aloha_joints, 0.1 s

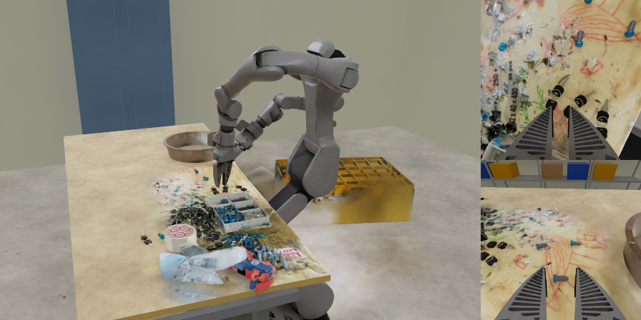R joints -145 -9 16 -161 18 -51 1, 334 -264 55, 76 6 -64, 7 -100 0, 54. L joints -24 8 125 -97 -125 49 18, 413 -47 42, 8 -9 -99, -92 -40 -4, 28. Camera 960 1686 808, -32 -88 -34, -94 34 0
[-0.416, 0.137, 2.176, -1.697, -2.181, 0.858, 0.310, 0.24, -2.538, -0.150, 0.274, -2.815, 0.306, -0.886, 0.020, 0.45]

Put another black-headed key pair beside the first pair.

[-0.417, 0.109, 2.144, -1.793, -2.326, 0.888, 0.446, 0.25, -2.538, -0.150, 0.274, -2.815, 0.306, -0.886, 0.020, 0.47]
